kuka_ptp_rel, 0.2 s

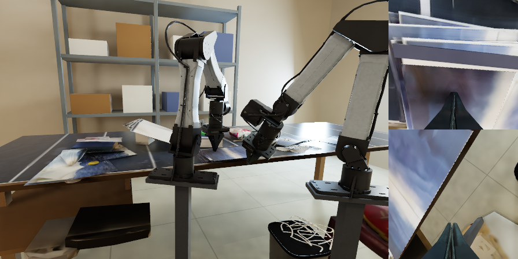R joints 65 85 30 -5 18 89, 174 25 21, 47 31 -83, -35 -80 -49, 3. L joints -14 98 58 -51 -1 -49, 271 163 33, -1 2 -100, 57 -82 -2, 0. Camera -602 85 275, 97 18 -19, 19 -98 1

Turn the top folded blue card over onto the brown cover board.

R: PTP_REL {A1 -3.60, A2 2.12, A3 5.05, A4 -7.83, A5 -6.26, A6 -5.34}
R: GRIP(1.0)
